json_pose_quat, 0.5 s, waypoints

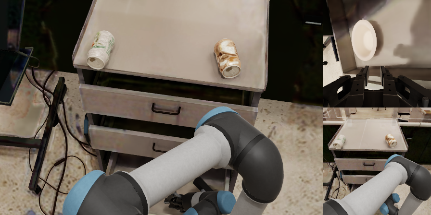R 463 -4 212, 24 65 -72, -25 -67 -70, 22. Camera -247 -56 1764, 59 7 -80, 12 -99 0
{"arm": {"position": [0.463, -0.004, 0.212], "rotation": [0.370, -0.912, 0.164, -0.065], "gripper": 0.022}}

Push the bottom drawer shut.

{"arm": {"position": [0.365, -0.060, 0.188], "rotation": [0.187, -0.974, 0.094, -0.089]}}
